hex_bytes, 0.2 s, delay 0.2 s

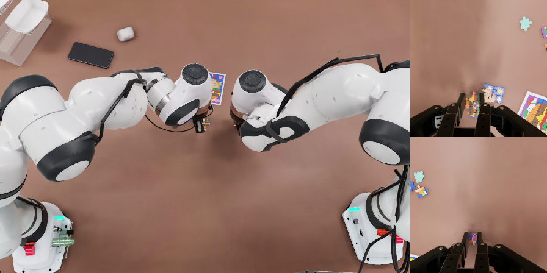R 115 1275 513, 0 100 6, 8 6 -99, 17. L -24 1277 518, 0 100 1, -16 -1 99, 22. Camera 1302, 0 94 34, 100 0 0

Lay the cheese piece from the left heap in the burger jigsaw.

800800800800800800CDE802805804800800800BEF
